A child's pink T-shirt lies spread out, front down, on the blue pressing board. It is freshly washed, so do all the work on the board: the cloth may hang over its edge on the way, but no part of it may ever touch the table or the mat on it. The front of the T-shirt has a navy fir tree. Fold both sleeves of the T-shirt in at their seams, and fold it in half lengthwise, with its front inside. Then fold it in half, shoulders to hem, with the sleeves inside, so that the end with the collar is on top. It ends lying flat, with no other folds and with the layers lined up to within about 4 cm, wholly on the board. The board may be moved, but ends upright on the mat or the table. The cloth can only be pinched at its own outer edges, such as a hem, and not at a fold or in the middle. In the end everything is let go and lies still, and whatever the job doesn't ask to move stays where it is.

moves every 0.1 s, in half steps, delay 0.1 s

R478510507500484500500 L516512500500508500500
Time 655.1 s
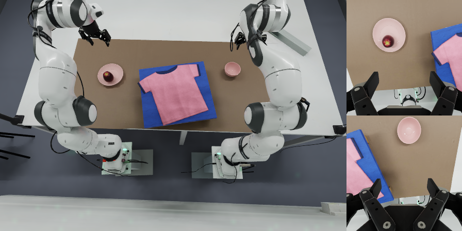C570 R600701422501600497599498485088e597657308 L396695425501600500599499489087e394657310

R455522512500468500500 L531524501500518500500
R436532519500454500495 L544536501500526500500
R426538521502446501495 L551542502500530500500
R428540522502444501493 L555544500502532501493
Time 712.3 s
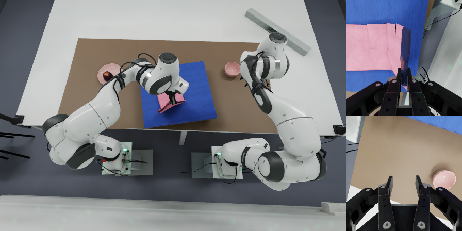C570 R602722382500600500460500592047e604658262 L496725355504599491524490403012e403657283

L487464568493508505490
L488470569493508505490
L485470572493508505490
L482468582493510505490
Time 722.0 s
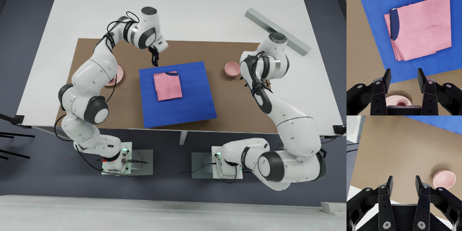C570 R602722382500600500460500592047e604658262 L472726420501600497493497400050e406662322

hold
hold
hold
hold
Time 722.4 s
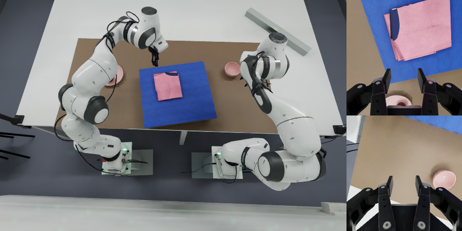C570 R602722382500600500460500592047e604658262 L472726420501600497493497400050e406662322

done
